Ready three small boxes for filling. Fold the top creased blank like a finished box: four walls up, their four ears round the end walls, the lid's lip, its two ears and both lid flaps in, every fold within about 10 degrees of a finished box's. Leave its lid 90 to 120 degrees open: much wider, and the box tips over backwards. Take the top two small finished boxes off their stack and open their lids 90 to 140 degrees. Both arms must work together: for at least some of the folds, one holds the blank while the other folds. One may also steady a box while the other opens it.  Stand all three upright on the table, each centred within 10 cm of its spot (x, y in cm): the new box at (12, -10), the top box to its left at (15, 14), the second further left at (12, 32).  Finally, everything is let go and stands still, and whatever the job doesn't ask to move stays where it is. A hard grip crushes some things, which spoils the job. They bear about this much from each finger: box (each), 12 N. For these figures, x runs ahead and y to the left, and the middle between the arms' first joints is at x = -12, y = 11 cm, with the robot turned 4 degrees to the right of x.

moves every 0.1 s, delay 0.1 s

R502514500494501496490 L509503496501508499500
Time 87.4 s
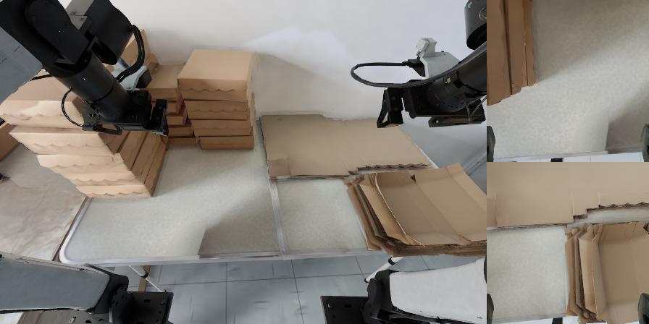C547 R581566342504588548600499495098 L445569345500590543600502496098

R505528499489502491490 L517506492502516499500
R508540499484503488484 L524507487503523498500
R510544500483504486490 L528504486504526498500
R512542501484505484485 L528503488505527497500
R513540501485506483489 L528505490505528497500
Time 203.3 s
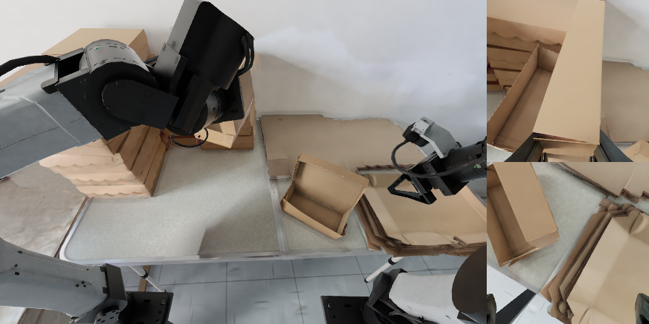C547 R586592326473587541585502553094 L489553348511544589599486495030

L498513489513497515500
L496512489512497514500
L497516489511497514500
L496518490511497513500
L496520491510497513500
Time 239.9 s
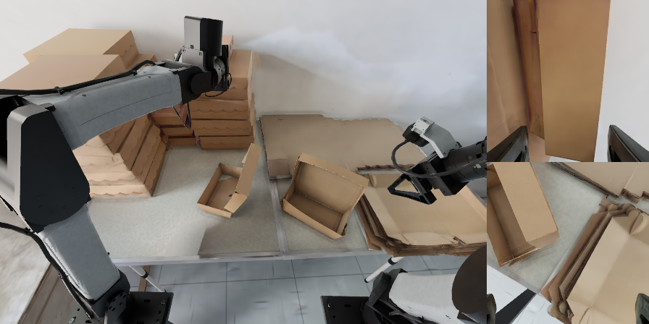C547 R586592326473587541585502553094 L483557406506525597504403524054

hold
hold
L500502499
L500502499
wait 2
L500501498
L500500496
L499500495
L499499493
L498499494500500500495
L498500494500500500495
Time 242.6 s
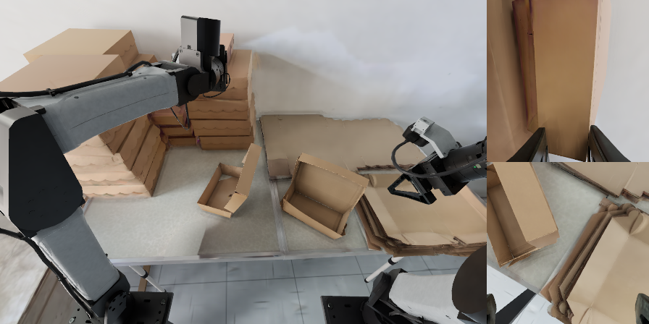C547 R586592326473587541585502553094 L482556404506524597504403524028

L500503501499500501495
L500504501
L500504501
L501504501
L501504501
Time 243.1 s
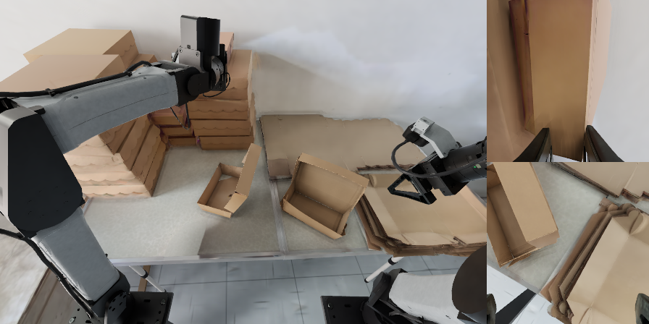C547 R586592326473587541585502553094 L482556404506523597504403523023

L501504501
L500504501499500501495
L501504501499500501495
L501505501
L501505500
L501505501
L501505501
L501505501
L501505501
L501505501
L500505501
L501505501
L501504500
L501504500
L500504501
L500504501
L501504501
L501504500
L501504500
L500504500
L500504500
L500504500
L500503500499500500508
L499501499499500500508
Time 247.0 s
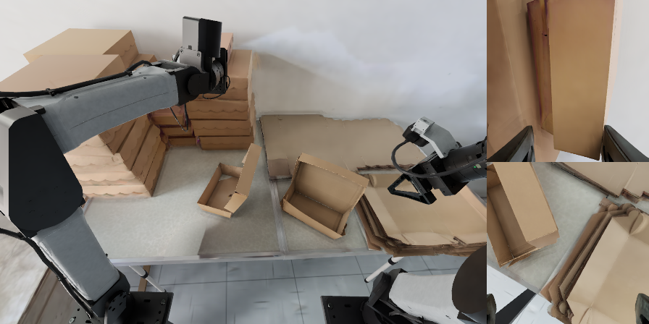C547 R586592326473587541585502553094 L482558403506528596507404527046

L499487499504500498500
L499487500504499497500
L499487500504499497500
L499488500504499498500
L499488500504499498500
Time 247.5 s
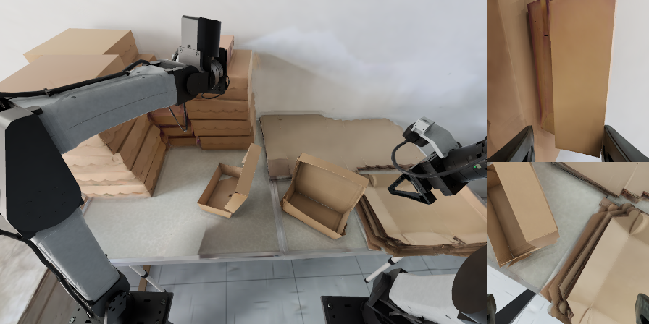C547 R586592326473587541585502553094 L482558403506528596507404528046

L499489501504499498500
L499490501503499498500
L499493501503499498500
L499495501
L499496501
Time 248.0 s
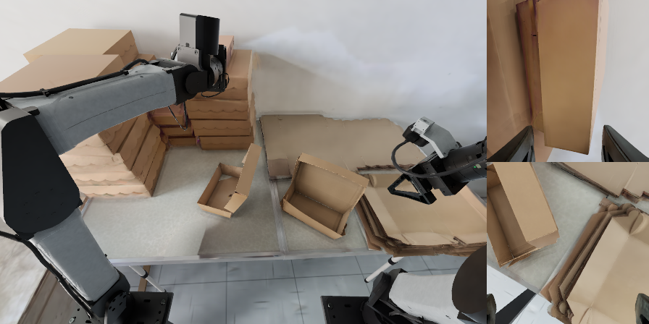C547 R586592326473587541585502553094 L482556403506525597505403525046

hold
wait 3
L500502500
L500503500
L501504503
L501505506
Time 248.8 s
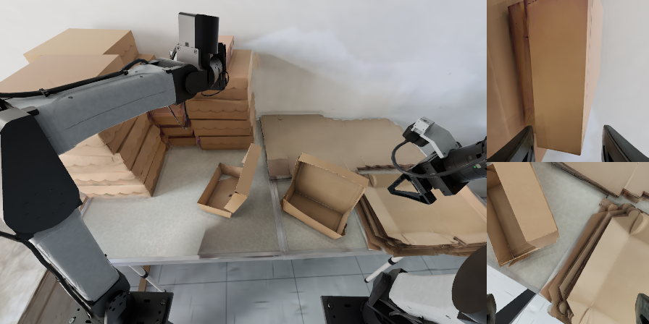C547 R586592326473587541585502553094 L481555403506524597505403524046

L502507509
L503507511
L504510511
L506515513497501501500
L507520514496501502500
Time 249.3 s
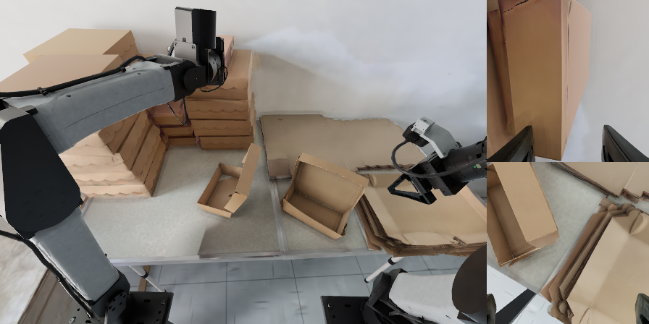C547 R586592326473587541585502553094 L481552404505521598503402521046

L507520513496502502500
L507520510496502502500
L506519508496502502500
L507518507496502502500
L507518507496502502500
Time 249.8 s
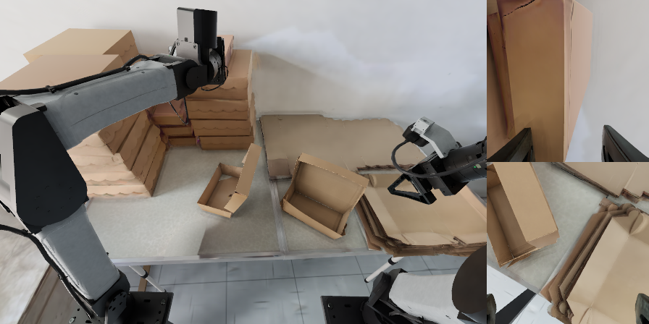C547 R586592326473587541585502553094 L480552406504521598503402521046

L507519506496502502500
L506518505496502502500
L504513503497502501500
L502506500
L500503499
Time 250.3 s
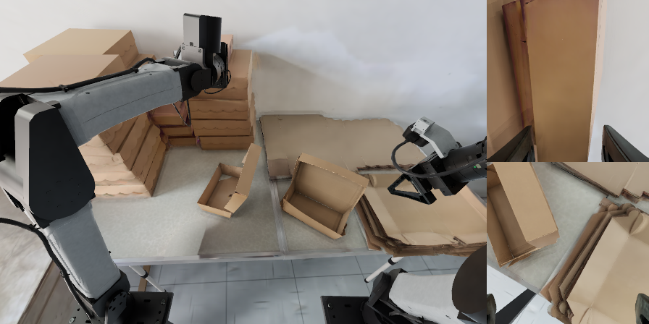C547 R586592326473587541585502553094 L482556408506524597504403524046

L500502499
L499502499
L499502499
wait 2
L499501498
L499500496
L499500495
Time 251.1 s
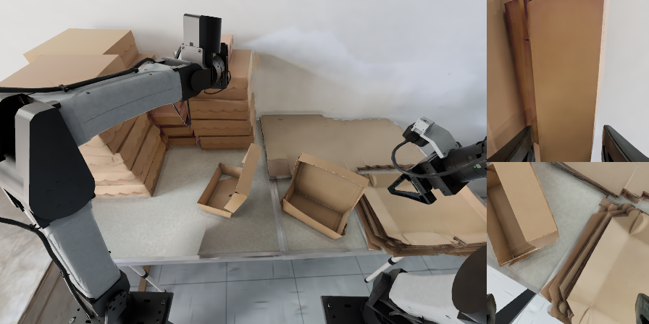C547 R586592326473587541585502553094 L482557408506525597505403525046

L499498494
L499495494501500500495
L499494494501500500495
L499495494501500500495
L499496494500500500495
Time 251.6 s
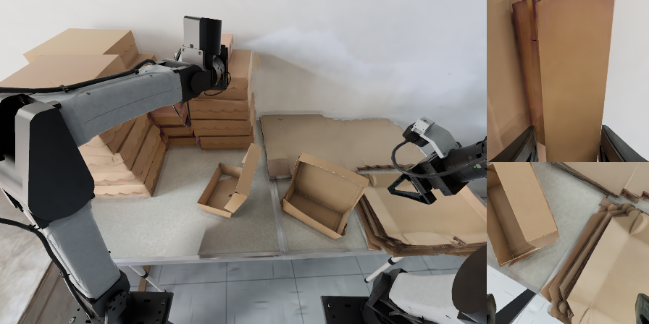C547 R586592326473587541585502553094 L482557408506525597505403525042

L499497495500500500495
L499498494500500500495
L500499495500499501495
L500500496500499501495
L499500499500499501495
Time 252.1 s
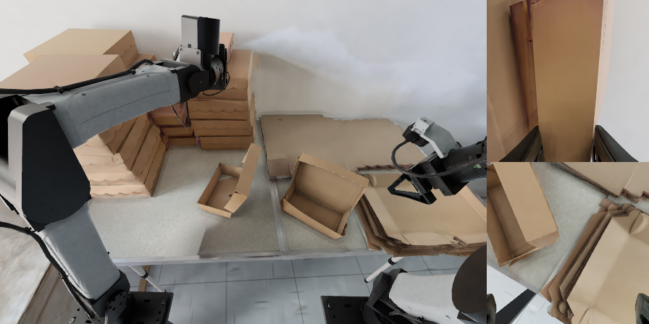C547 R586592326473587541585502553094 L482557407506524597504403524034

L498501500500499501495
L499501500499499501495
L499502500499499501495
L499502500499499501495
L499502500499499501495
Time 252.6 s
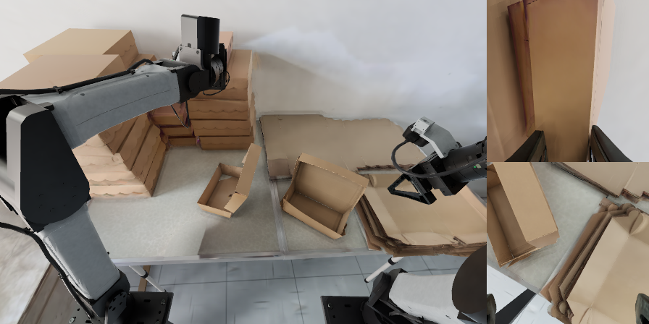C547 R586592326473587541585502553094 L482556406506524597504403524030

L499502501499499500508
hold
hold
hold
hold
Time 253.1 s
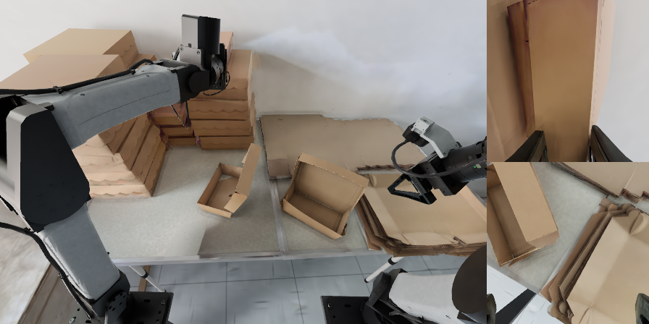C547 R586592326473587541585502553094 L482556406505524597504403524030

hold
hold
hold
hold
hold
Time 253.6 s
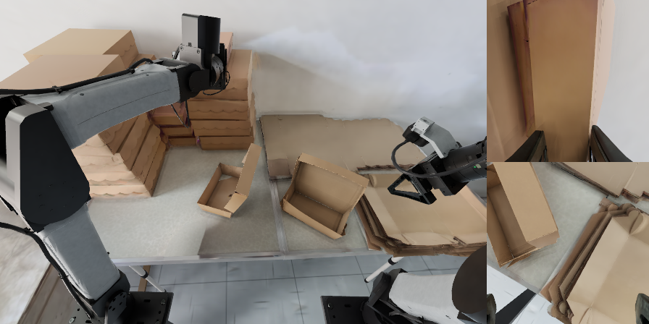C547 R586592326473587541585502553094 L481556406505525597504403525030

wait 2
L500499501501500506500
L500496501502500511500
L499494501503500517500
L499493502503500521500
L499492502504500525500
L500492502505500527500
L500491502505500529500
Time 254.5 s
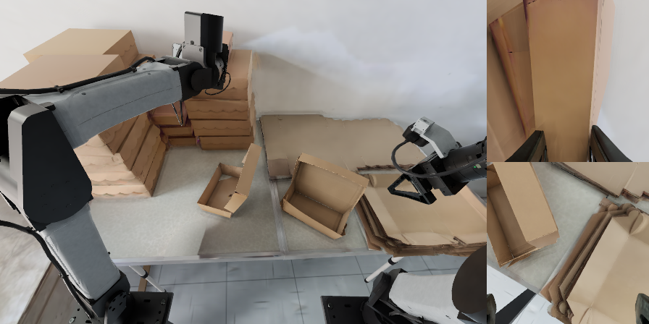C547 R586592326473587541585502553094 L481555406500524597523405523030

L500491502506500529500
L501491502506500529500
L501492502506500529500
L502492502506500529500
L503493502506500528500
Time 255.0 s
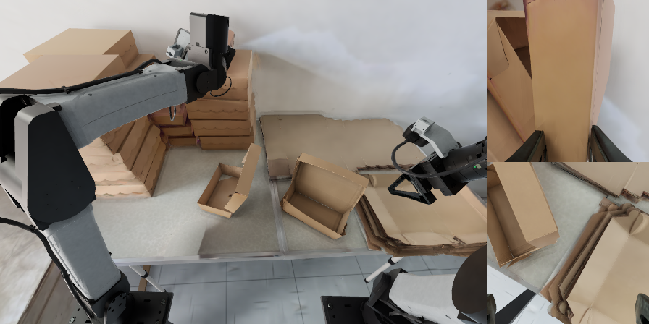C547 R586592326473587541585502553094 L480553406492519598553418520030

L503494502506500525500
L503496502506500522500
L502498502505500518500
L502501502504500514500
L502502502503501509500
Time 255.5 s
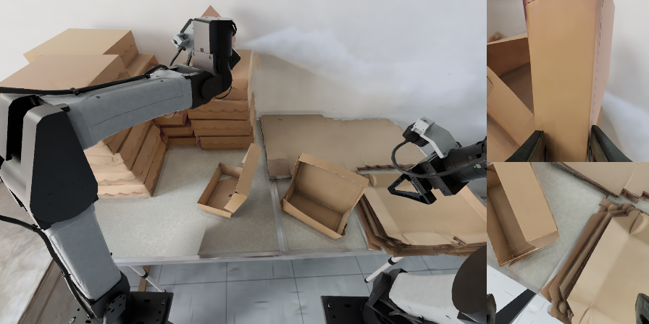C547 R586592326473587541585502553094 L481551406488512599573434517030

L503503502502501506500
L503503502502501504500
L503503502501501503500
L503503502
L503504502
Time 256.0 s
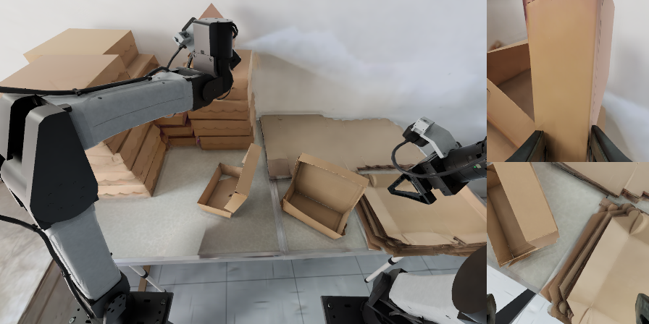C547 R586592326473587541585502553094 L480551406487510599577438516030

L503504502
L503504501
L502504501
L502503501
L502504501
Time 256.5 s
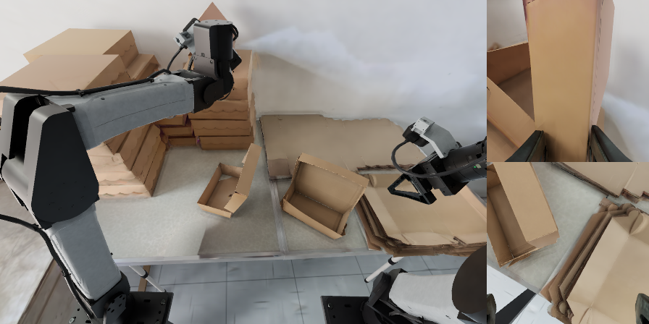C547 R586592326473587541585502553094 L481551406487508599577438515030

L501503501
L501503500
L501503500
L501503500
L501503500
L501503500
L500503500
L500503500
L500503500
L500502500
L500503500498500500500
L500503500496500501500
L500503500496500501514
hold
L500498500500500499495
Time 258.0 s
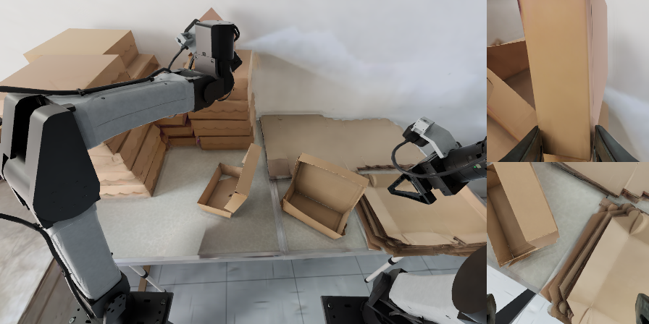C547 R586592326473587541585502553094 L481554406488512599579441517039

L499489499503500497495
L499490499502500497495
L497491499502499498495
L498490499503499498495
L497491499503499498500
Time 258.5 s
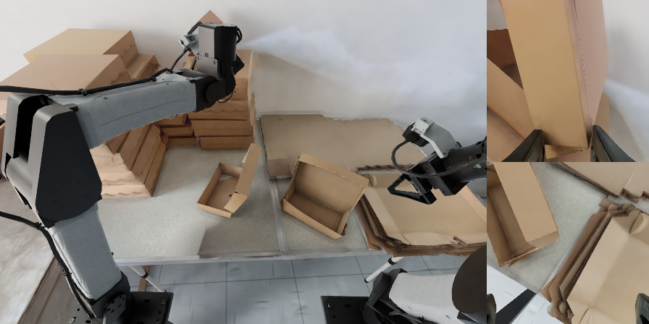C547 R586592326473587541585502553094 L483554406489513599579441516032

L497491499502499498500
L497491499502499498500
L497491499502499498500
L497491500
L497492500
L497492500
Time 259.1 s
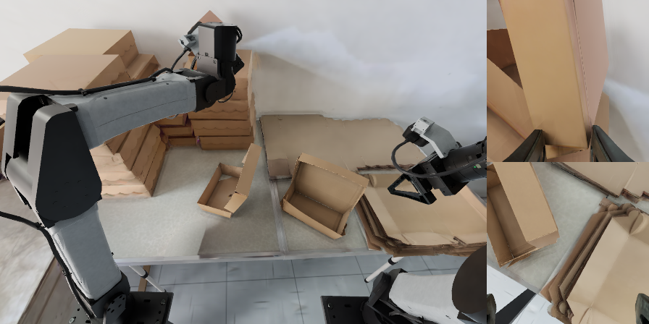C547 R586592326473587541585502553094 L483554406489514598579441517031

L497492500
L498492500
L499492500
L500493499
L500495499
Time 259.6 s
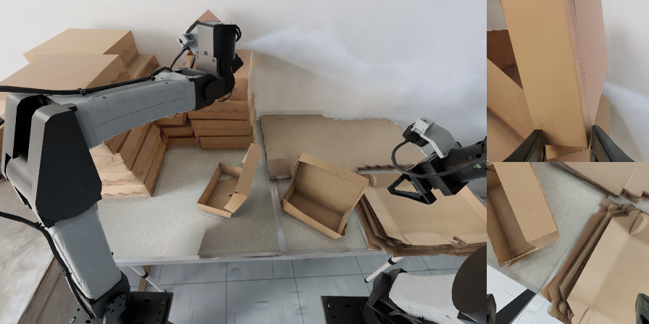C547 R586592326473587541585502553094 L482554406488513598578440517031

L500496499
L501496499502500500513
L500496499502500500513
L500497499501500500507
hold
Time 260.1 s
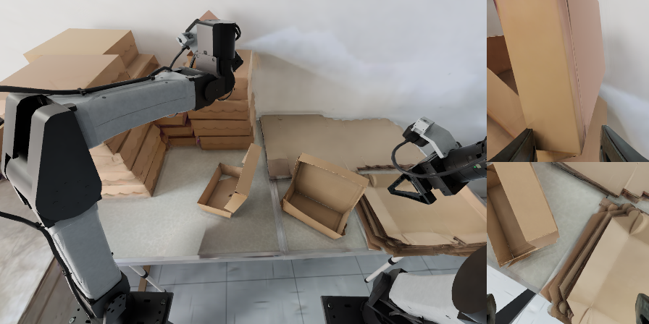C547 R586592326473587541585502553094 L482553407488512599578439517043

hold
hold
L501500493
L502499488
L502500484
L502502483
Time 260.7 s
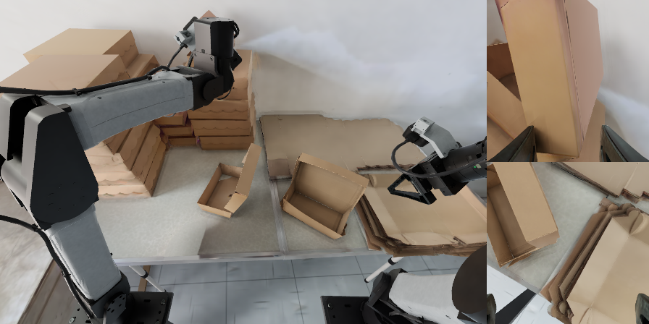C547 R586592326473587541585502553094 L481551405487511599577438516043

L498500485495505500500
L493495488491509498500
L487489491486514496500
L482484493483517495500
L482482494481520494505
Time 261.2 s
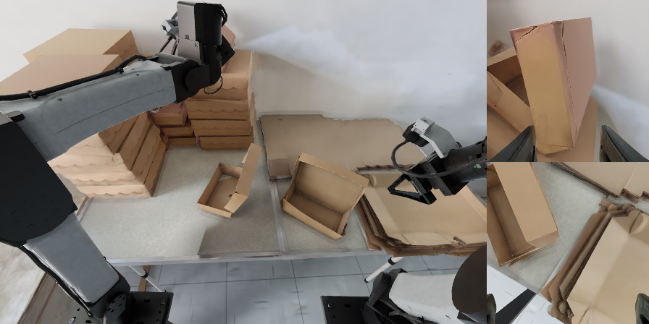C547 R586592326473587541585502553094 L477544400494515599576437514043

L486488491478522494505
L490496490476524494505
L493502490474525495500
L503520495477520497500
L512539500479515500500
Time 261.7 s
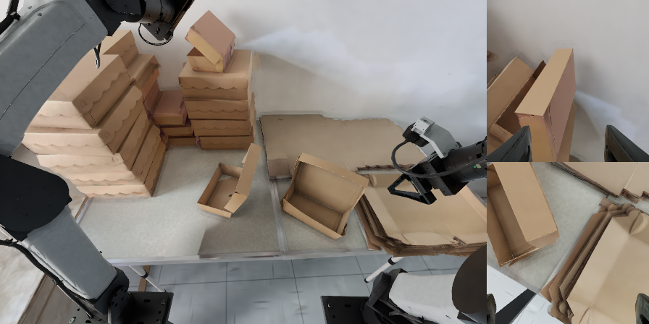C547 R586592326473587541585502553094 L463521397516525595571430507050

L518550501481510501500
L517541504485507501500
L513531505490505500500
L511525506492504500500
L509518505494503500500
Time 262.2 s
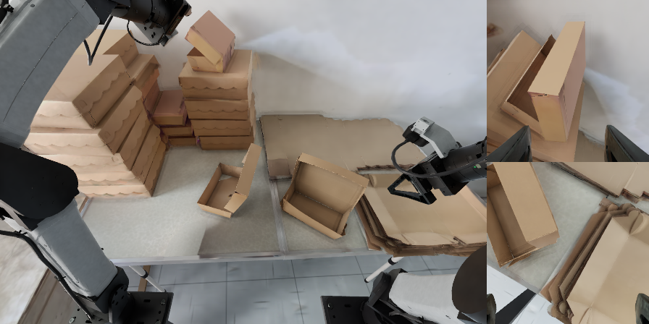C547 R586592326473587541585502553094 L465530396522538590573432510050

L506512504496501500500
L503505502
L500497500
L499494499
L498494499
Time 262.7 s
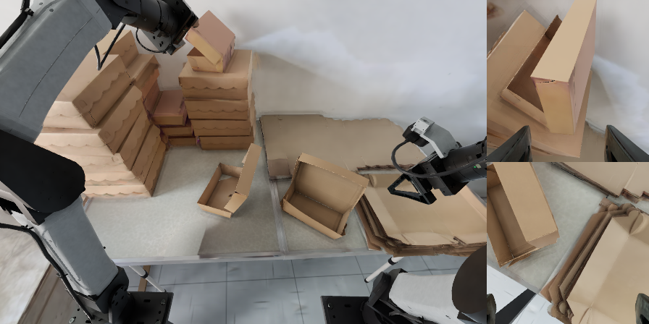C547 R586592326473587541585502553094 L467535398524543587573433513050

L498494499
L499494499
L499494499
L499494499
L499494499
L499494499
L499495499
L499496500
L499497499
L499497499
L499498499
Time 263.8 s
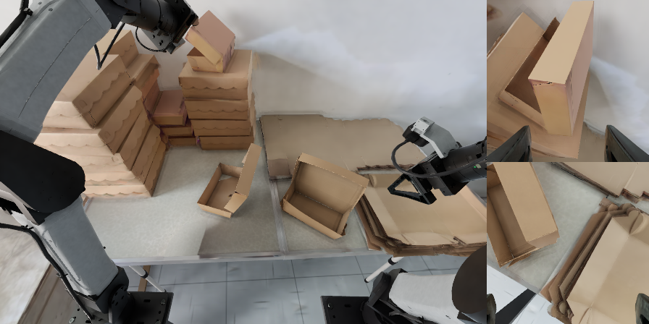C547 R586592326473587541585502553094 L467534398524542587573432512050

L499498499
L498505509500501496500
L497511518499501493500
L499517523498502491500
L499520520497502493500
L504526521495502496500
L507528522495502498500
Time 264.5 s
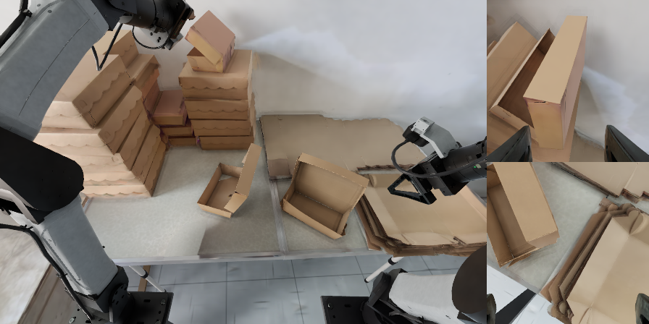C547 R586592326473587541585502553094 L466532401527537589567427510050

L507529523495502499500
L505526519495502499500
L504522517496502499500
L504519516496501500500
L503519518497501500500
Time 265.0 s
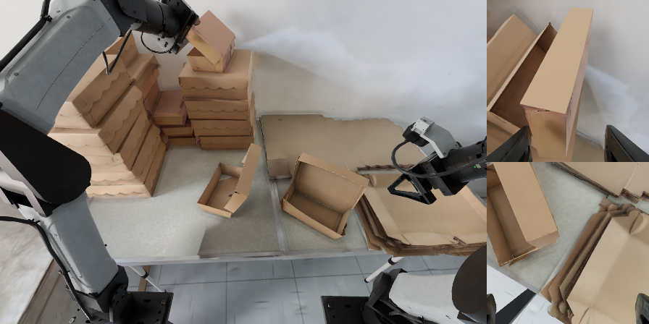C547 R586592326473587541585502553094 L468536405529538588566426510050

L503520518496501500500
L504522517496501500500
L503520515496501500500
L502518512496501500495
L501516510497501500495
